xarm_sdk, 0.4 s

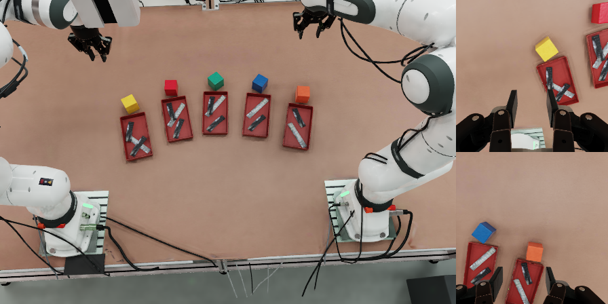R 519 -348 301, -3 -1 -100, 1 -100 1, 57. L 461 380 302, -5 4 -100, -17 -98 -3, 37. Camera -308 -25 1214, 40 -2 -92, -5 -100 0
right.set_servo_cartesian([519.0, -348.0, 300.6, 179.4, 1.6, 0.8])
right.set_gripper_position(556)
left.set_servo_cartesian([461.2, 379.7, 301.8, -178.5, 3.3, -9.8])
left.set_gripper_position(358)

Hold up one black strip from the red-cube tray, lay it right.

right.set_servo_cartesian([477.7, -226.6, 245.5, 179.9, 0.2, -0.5])
right.set_gripper_position(559)
left.set_servo_cartesian([398.4, 297.0, 224.4, -179.0, 1.4, -10.3])
left.set_gripper_position(359)
